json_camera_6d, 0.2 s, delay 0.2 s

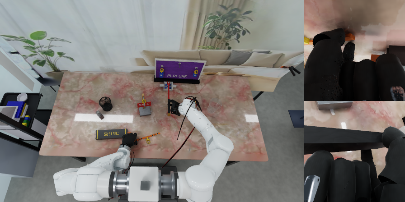R 128 15 1371, -56 -66 50, 1 -61 -80, 25, tips 1 -136 190, 10 -163 184, -26 -133 97, -14 -131 88, 7 -125 77. L -113 277 1335, 45 29 84, -28 -85 44, 14, tips -36 137 190, -31 145 181, -41 124 94, -31 125 85, -12 122 85. Camera 1326, 0 -45 -89
{"right": {"position": [0.128, 0.015, 1.371], "rotation": [-0.831, 0.440, -0.341, 0.006, -0.605, -0.796], "gripper": 0.025, "thumb": [0.001, -0.136, 0.190], "index": [0.010, -0.163, 0.184], "middle": [-0.026, -0.133, 0.097], "ring": [-0.014, -0.131, 0.088], "little": [0.007, -0.125, 0.077]}, "left": {"position": [-0.113, 0.277, 1.335], "rotation": [-0.845, 0.441, 0.304, -0.285, -0.850, 0.442], "gripper": 0.014, "thumb": [-0.036, 0.137, 0.190], "index": [-0.031, 0.145, 0.181], "middle": [-0.041, 0.124, 0.094], "ring": [-0.031, 0.125, 0.085], "little": [-0.012, 0.122, 0.085]}}

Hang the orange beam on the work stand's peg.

{"right": {"position": [0.128, 0.015, 1.371], "rotation": [-0.831, 0.440, -0.341, 0.006, -0.605, -0.796], "gripper": 0.000, "thumb": [0.000, -0.136, 0.190], "index": [0.010, -0.164, 0.184], "middle": [-0.026, -0.133, 0.097], "ring": [-0.014, -0.131, 0.088], "little": [0.007, -0.125, 0.077]}, "left": {"position": [-0.116, 0.280, 1.330], "rotation": [-0.816, 0.515, 0.263, -0.296, -0.762, 0.576], "gripper": 0.019, "thumb": [-0.037, 0.137, 0.190], "index": [-0.031, 0.146, 0.182], "middle": [-0.041, 0.124, 0.094], "ring": [-0.031, 0.125, 0.085], "little": [-0.012, 0.122, 0.085]}}
